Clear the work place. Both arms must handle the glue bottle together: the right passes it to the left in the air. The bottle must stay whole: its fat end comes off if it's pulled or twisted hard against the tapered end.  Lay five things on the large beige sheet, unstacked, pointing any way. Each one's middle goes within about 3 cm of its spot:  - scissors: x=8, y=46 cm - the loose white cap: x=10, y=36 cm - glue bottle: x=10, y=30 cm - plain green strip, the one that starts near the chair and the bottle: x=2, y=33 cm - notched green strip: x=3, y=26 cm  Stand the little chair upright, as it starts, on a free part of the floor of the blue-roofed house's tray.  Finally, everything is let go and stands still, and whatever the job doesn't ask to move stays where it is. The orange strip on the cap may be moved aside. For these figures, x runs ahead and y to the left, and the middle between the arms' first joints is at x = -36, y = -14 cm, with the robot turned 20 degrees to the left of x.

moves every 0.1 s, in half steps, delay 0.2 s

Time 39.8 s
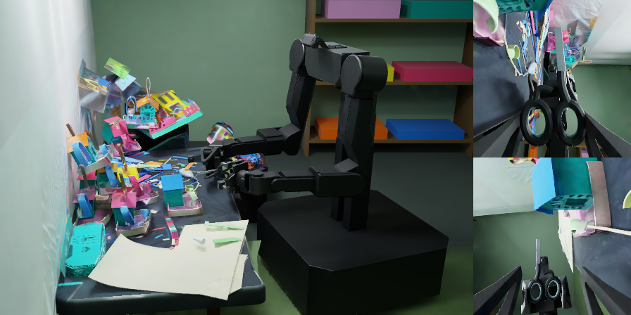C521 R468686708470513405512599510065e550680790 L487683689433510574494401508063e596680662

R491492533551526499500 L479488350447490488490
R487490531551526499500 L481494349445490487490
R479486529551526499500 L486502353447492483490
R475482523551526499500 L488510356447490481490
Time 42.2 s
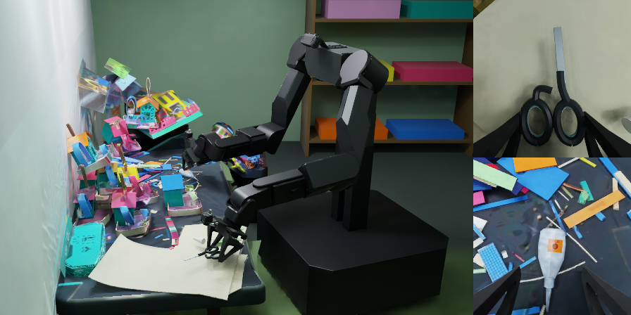C521 R452697744457577547573500568067e524670763 L481703582453586479448492585063e577648614

hold
R494512504500504500500 L500500500500500500515
R486524514500510500500 L500500500500500500515
R475530527506508500500e493494491 L506478502500500500512
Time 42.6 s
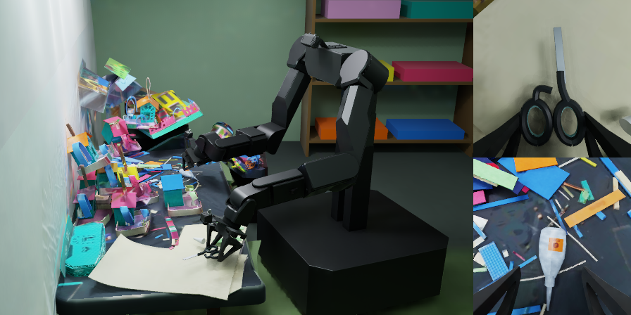C521 R452698744457578546573500568067e524670763 L481703583453586479448492585063e577648615

R471536539504508501500e509502482 L511456506
R489536526497508497500 L511444506
R499524510 L518450496
R495510507 L522480493
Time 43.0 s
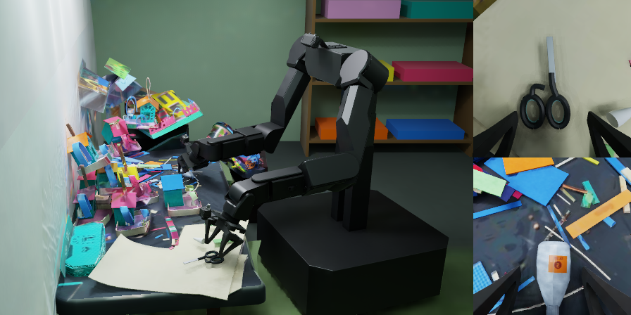C521 R448704749459577549577500564067e523669761 L480698585453586480448492585076e577648614

R498508506e514504484 L517500495
Re514504486 L516510497
R507506498 L516510497
R504504501 L515508495
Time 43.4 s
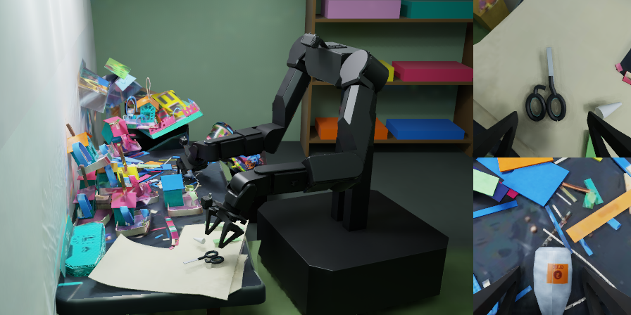C521 R447706750459577550577500564067e524669759 L481692584452585479449492585076e580647613

R502502505 L506500494
R500500506502500501460 L501498496
R498500506502500501460
R499500504502500501460
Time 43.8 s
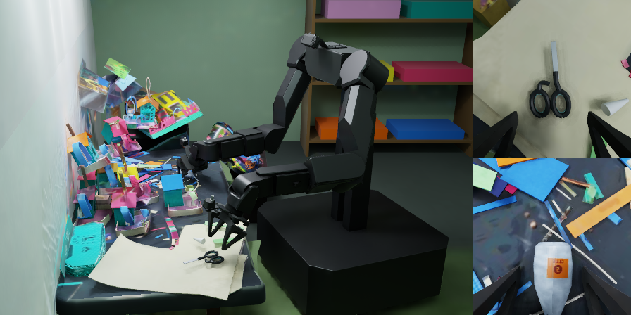C521 R447707749460577549577500563060e525670758 L483693584453586479448493585076e581647612

R499500504502500501464
R499500502500500500464
R499500502500500500464
hold
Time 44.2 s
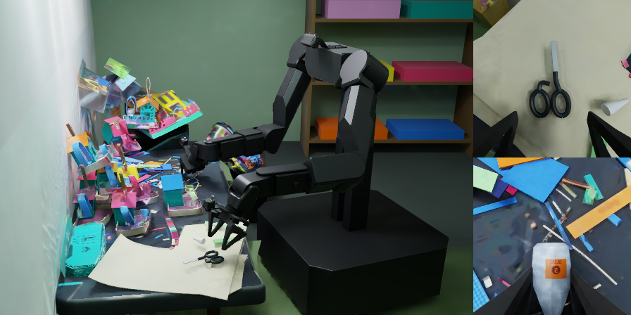C521 R447706749460577549577500564037e525670758 L483693584453586479448493585076e581647612

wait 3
R500480500 L502498520506502500464
R501460498497500501490 L501494539514504503464
R500438489489492507490 L500490585531512509478
R500420481481486512490e526518511 L502488620542516513500
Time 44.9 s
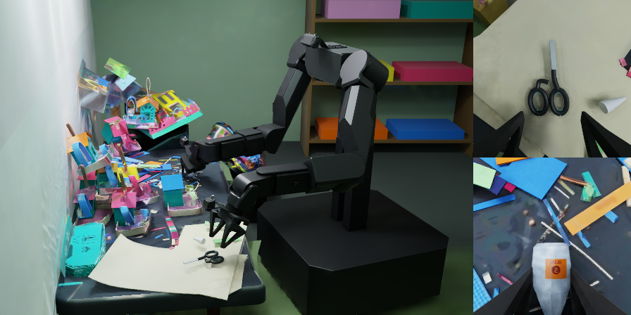C521 R448705748462579549577498563037e525670758 L483693586453586482449490585052e582648613

R508432458464478519490e554530502 L499484640548518515500
R534466429442476515490 L496482656555520517500
R540468417440468519490 L491480662557520518500
R533460418438466520490 L497482658557520518500
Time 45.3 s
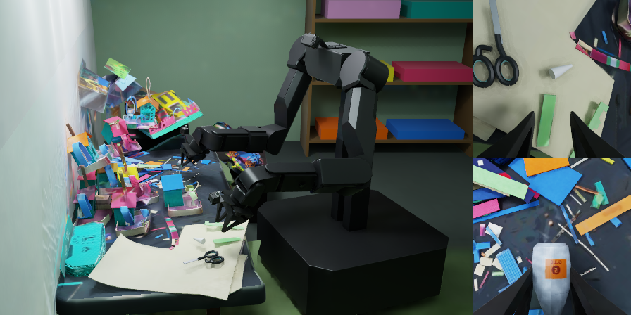C521 R449695743452583528569515571037e529672762 L485690607446583514458460581039e587653616

R530454428437468522490 L498482654557520518500
R530458434438470520490e566524517 L499482652558520516500
R535466438439472517490e564520523 L499482652559520514500
R529468447443470518490 L501482653559520514500
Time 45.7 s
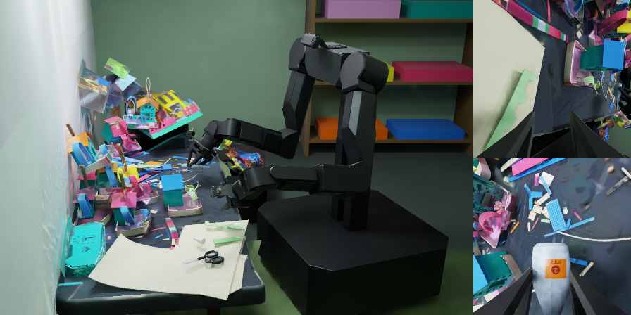C521 R455691725442578476544555571037e543678765 L485685637442562553476425561039e590663627

R527470454443472516490 L501482653559518514500
R528476451444472514490 L504484652559518514500
R533480437442470513490e532506524 L503486637551516512500e492530569
R535492432444470510490e514504526 L501494617542512506500e491520554
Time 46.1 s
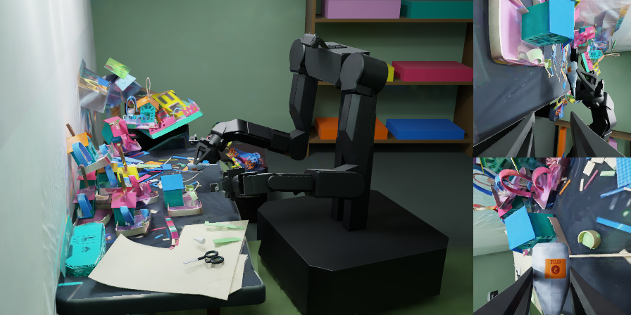C521 R461683711445549432519586548037e554682769 L485680667446527580493404528039e589672641

R532512446459470507490 L505508580525512502500
R527516454463474504490 L502508560519506500500
R517510464472482501490 L498506535511504498500
R509514475484490498490e480498521 L500506519507502498500e498496493
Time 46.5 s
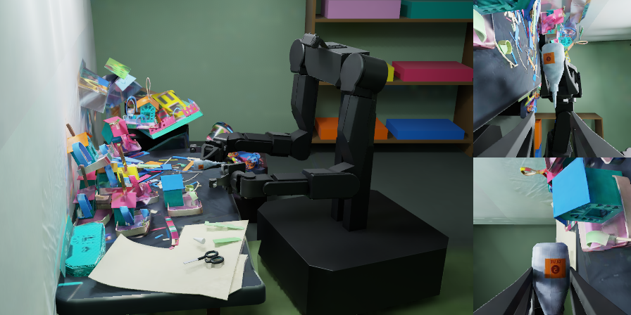C521 R468677697461510409501599511037e558682771 L486677685451503587502400504039e588677651

R502498484489496500490e480498521 L500506513e498496489
R501504496504494501490 L502512505
R494500506 L500508500
R495496502 L498508499
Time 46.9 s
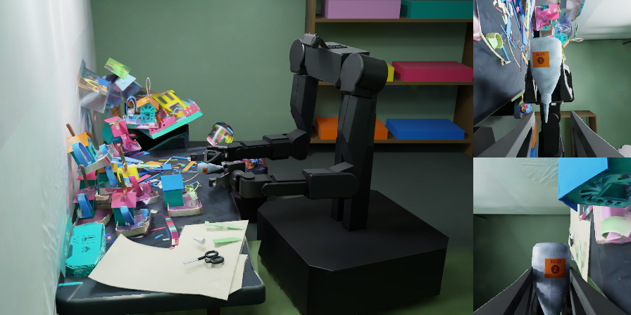C521 R471679692467499406501600499037e556682773 L486676689453499588502400500039e588677652

R495496502 L497504501
R495496502
R495498502
hold
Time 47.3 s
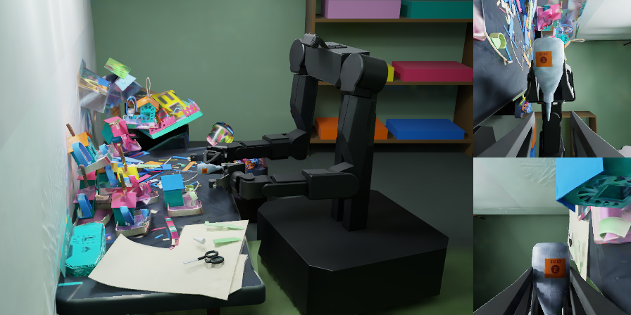C521 R470679692467500406501600499037e556682773 L486678689452499588501400500039e588677652

hold
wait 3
L493500514
L487502529
L479498548
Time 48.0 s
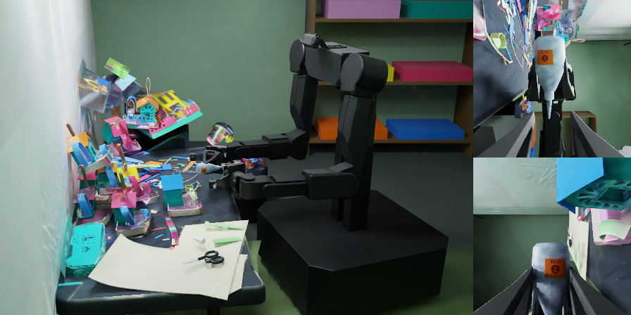C521 R470679693467500406501600500037e555682773 L486678689452499588501400500039e587677652

L470494561
L473488552
L480488533
L486494514
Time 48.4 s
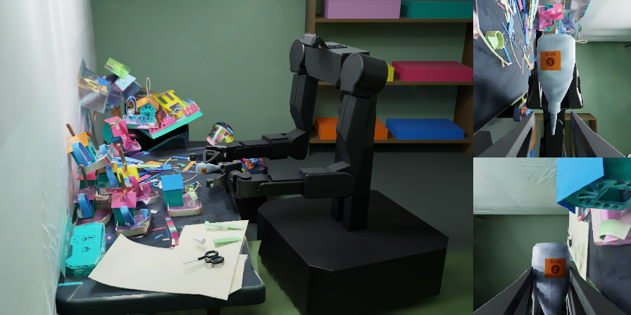C521 R470679693467500406501600500037e555682773 L483679696452499588500400499039e585677655

L489494513
L492490512
L492488512
L492488510
